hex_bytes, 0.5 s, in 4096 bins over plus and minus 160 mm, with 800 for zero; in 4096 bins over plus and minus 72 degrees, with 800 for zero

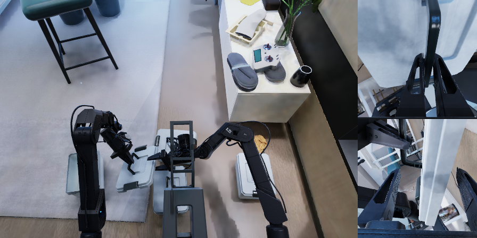R -134 962 360, -94 34 -6, 35 88 -32, 67. L -239 961 367, 54 67 -51, 83 -53 18, 9. Camera 1291, -1 85 53, 100 2 0

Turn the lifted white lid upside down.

8037FD8458058077FFB41800800800800800800FFF
